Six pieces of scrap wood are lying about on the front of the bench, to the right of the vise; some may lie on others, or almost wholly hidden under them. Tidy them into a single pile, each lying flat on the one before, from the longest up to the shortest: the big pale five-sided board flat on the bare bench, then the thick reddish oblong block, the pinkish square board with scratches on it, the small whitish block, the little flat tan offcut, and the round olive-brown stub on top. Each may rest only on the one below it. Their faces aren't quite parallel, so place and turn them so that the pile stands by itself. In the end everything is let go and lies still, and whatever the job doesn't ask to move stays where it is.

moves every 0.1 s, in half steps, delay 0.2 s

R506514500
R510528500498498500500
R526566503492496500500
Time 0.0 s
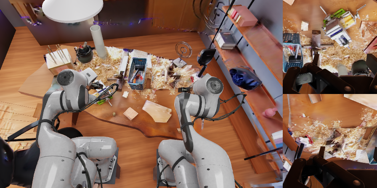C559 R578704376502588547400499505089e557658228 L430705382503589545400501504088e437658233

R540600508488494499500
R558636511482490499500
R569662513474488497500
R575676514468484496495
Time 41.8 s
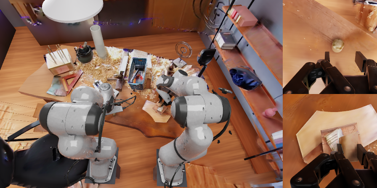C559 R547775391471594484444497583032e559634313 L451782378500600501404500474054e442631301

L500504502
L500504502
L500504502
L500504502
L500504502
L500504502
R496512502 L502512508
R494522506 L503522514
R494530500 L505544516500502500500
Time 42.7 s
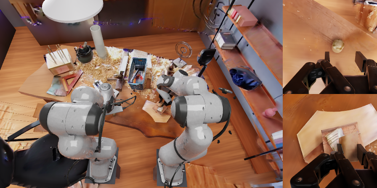C559 R547775391471594484444497583032e559635313 L451783378500600500404500474054e442632302

R492534498 L507562518
R494528500 L505574510
R496520504506496498490 L502580502
R498514506508496498490 L500560504
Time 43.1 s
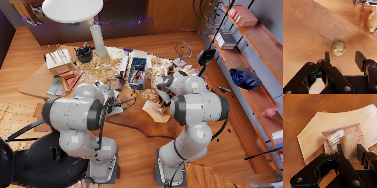C559 R546778389471594482445499584032e559635315 L452788378501600500403500474054e443633309

R498510508508496500490 L500538508
R498508506508496500490 L501518514
R498508506506496500490 L501504518
R498508502506496498490 L501500514
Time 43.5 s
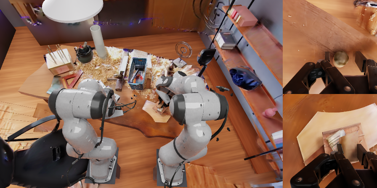C559 R546779390471594482445499583032e559636316 L452796376501600499403500475054e443635318

R498506498 L500498508
R498504496502498500524
R498502494500500500524
R498502494500500500524
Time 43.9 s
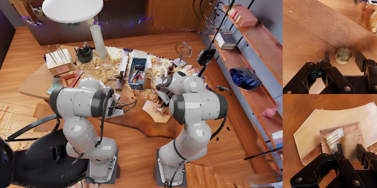C559 R546780391471595484444497582032e558636316 L452796378500600500403500475054e443635320

R500498498500500500515
R506480500500500500505 L498500498500500500460
R512464501 L500502498498500500460
R544444502502500498500 L500502498500502500460
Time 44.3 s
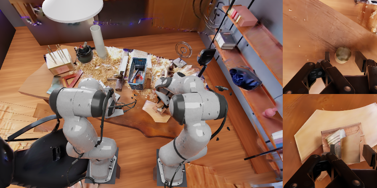C559 R546781390472595484443497582056e558635315 L452796379500600500403500474051e443635320

R578428502502500496500 L500500498500502500460
R630432496503502488500 L500500498500502500467
R667444490505502482500 L500500498500500500473
R689462481507502476500 L500486494500500500473
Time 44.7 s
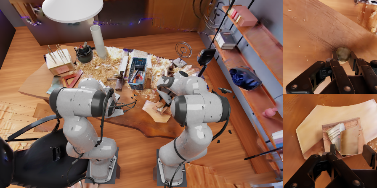C559 R553775392474596487443495582056e561634312 L451796378500600500403500474027e443635320

R696476472509502472500 L500470490500500500473
R696486470511500471500 L506430492500496500490
R696490472513500471500 L512390493500492500490
R684492473511500475500 L546366500500486498490
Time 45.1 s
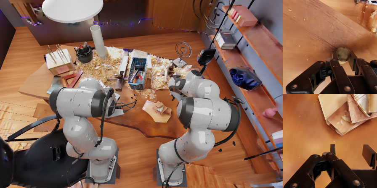C559 R582772391486599493444498583056e566633307 L451795379500600500403500474027e443634316

R671492476511500479500 L582358506502480496490
R633492481507498484500 L632386509504472494490
R601494485503498488500 L664420506502466494490
R561496491500498492500 L684456505500460492490
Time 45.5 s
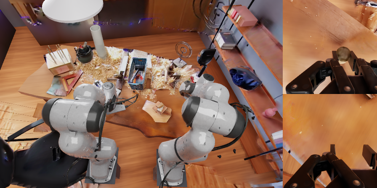C559 R606771388496600500445498583056e569633305 L459779381500600501406501467027e444632303

R538498496498498494500 L692478507498456492490
R526498499496496494500 L696490514498452492490
R524498497496498494500 L697498518498450490490
R524498497496498494500 L699502522498452490490
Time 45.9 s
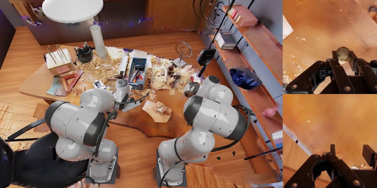C559 R611771387498600502445497583056e570633304 L485772383503600506414505449027e447632299

R524498497496498496500 L699504526498452492490
R522498499 L701506530500456492490
R518498501 L703506530500458492490
R510498500 L691506529498466494490
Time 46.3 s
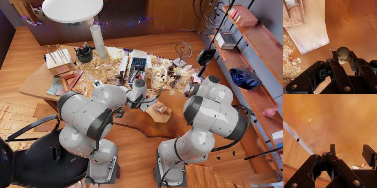C559 R613771387499600501443499582056e570633305 L512771385505600508428509431027e453634309

L677506527496470496490
L635506523496478498490
R496498496 L599506519496484500490
R496498496 L555504515496490502490
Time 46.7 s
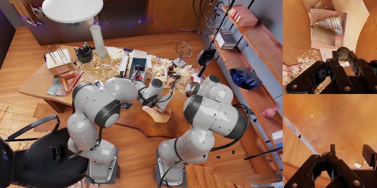C559 R614771387500600501443500582056e570633305 L538771388507599511439513422027e459638321

R496498496 L525502511498494504490
R496498498 L510498508
L504496504
L502494502
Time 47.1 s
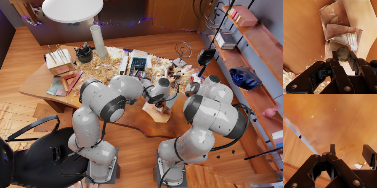C559 R614771387500600500443500582056e570633306 L545773390507599510442512420027e463641326

L502494500
L502496500
hold
hold
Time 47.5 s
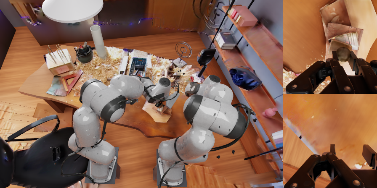C559 R614771387500600500443500582056e570633306 L545772390506599510442511419027e463641326

hold
hold
hold
L502510502498498498490
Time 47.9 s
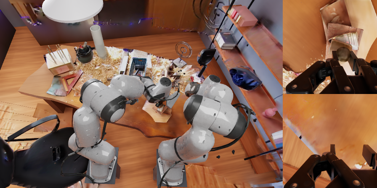C559 R614771387500600500443500582056e570633305 L545772390505599510443511419027e463641326

L502520504
L500524504
L500526502500498498490
L504518502
L508510500
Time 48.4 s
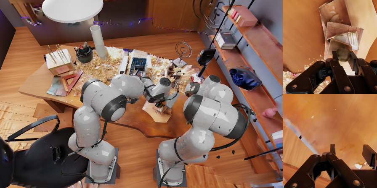C559 R614771387500600500444500583056e570633305 L544775390504600508443509418027e464642327

L508502502
L508502500
L508502502
L508502502
